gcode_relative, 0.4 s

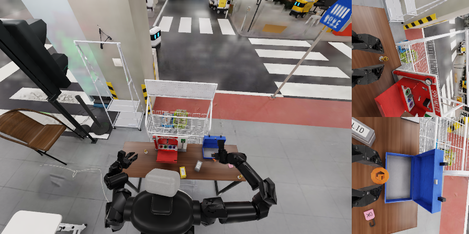R 451 -410 198, 44 -4 -90, 2 -100 6, 41. L 405 301 246, 76 -31 -57, -38 -93 0, 26. Camera -45 -56 1357, 62 2 -79, 5 -100 1

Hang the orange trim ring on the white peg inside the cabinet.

T1 G91 G1 X-3.5 Y105.4 Z6.3 A-4.6 B-13.7 C5.9 S0.0
T2 G91 G1 X0.0 Y0.0 Z0.0 A0.0 B0.0 C0.0 S25.8
